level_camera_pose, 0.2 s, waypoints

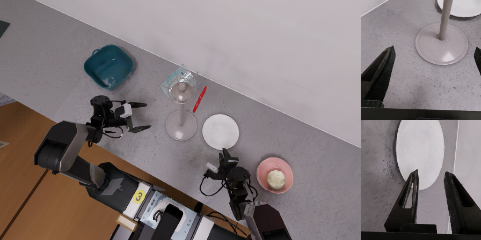R 177 890 136, -12 51 85, 26 -81 52, 28. L -145 830 281, 91 33 23, 24 1 -97, 88. Camera 990, 0 95 30, 100 0 0
R544722284488551585526419552028 L464707320591533523524501403088

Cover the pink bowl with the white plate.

R543727282494553584521418554027 L464707320591534523524501403088
